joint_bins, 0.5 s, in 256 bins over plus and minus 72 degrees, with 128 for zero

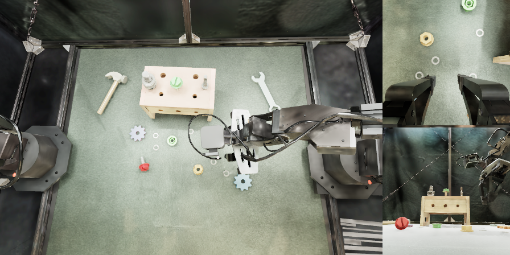R joints -7 -6 39 5 39 -13, 25 -117 89, -5 33 -94, 100 9 -2, 30. L joints -7 -50 34 3 96 -5, 0 335 260, -1 -20 -98, 100 -1 -1, 49. Camera -58 -45 645, 25 5 -97, 2 -100 -5

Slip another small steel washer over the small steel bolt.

132 130 132 127 122 133 135 128 128 128 128 128 128 217
